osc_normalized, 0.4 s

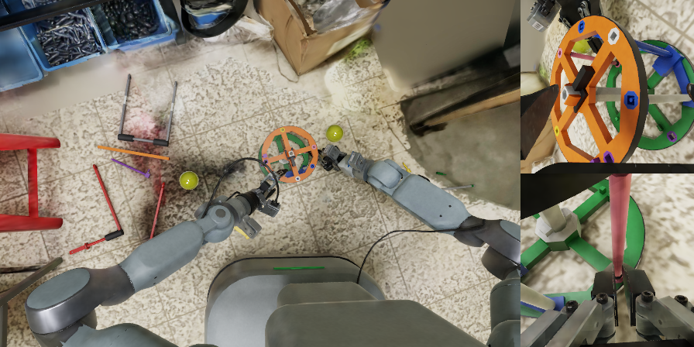R 425 -77 38, 34 63 -69, 88 -48 -1, 8. L 315 46 157, 41 -69 -60, -61 28 -74, 100. Camera 293 200 1105, 5 -9 -100, -1 -100 9

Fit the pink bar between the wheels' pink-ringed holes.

[-0.002, -0.006, 0.024, -0.005, -0.005, -0.002, 1.00, 0.000, 0.000, 0.000, 0.000, 0.000, 0.000, -0.98]
